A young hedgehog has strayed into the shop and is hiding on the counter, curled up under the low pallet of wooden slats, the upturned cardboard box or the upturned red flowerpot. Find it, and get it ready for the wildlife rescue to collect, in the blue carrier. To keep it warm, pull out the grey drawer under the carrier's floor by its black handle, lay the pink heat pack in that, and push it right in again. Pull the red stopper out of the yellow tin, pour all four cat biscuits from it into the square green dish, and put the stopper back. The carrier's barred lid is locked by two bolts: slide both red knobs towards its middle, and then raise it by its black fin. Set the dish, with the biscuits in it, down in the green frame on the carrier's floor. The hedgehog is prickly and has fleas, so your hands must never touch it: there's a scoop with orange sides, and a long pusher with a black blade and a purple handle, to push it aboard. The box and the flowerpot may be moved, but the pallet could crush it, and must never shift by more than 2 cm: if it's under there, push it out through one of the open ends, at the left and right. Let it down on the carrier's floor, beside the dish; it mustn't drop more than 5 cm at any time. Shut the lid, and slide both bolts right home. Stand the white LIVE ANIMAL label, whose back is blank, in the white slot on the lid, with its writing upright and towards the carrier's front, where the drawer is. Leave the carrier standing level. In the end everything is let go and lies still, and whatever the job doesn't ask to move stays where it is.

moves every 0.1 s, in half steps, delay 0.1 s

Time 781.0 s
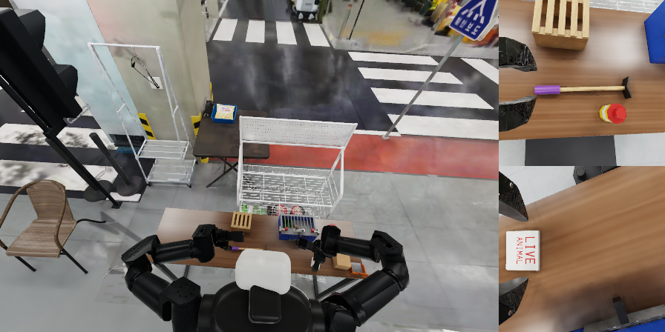C550 R608816337506600498537500593076e637686304 L486785353527594519496521402034e401714305

R501504504500500500460
R499500504500500500460
R499498502500500500460
R497496497498500500460
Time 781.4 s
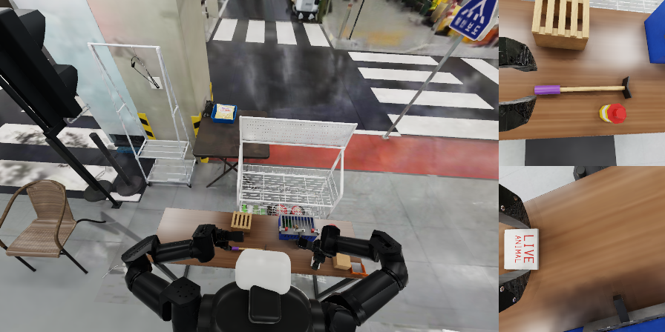C550 R608816338507600498536500593055e636686304 L486785353527594519496521402034e401714305

R500496498500500500460
R500496502500500500460
hold
hold
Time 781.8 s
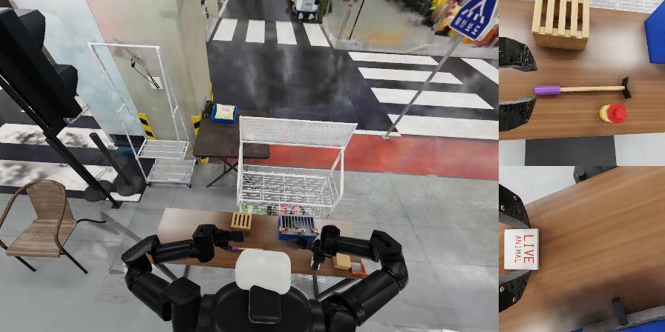C550 R608816338507600497536500593055e637685304 L486785353527594519496521402034e401714305

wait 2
R500476502
R500452502
R495418512510506506490
R490398517514510509490
R486388520519512512490
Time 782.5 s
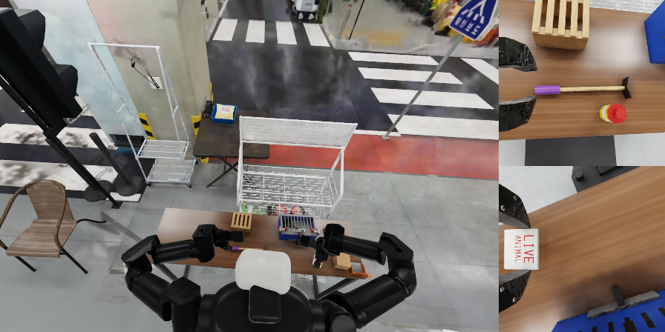C550 R608804338505600500539498592056e640681297 L486785353527594519496521402034e401714305

R483386523522510513490
R483388523522512513490
R480386527524514515490
R478398536531518517490
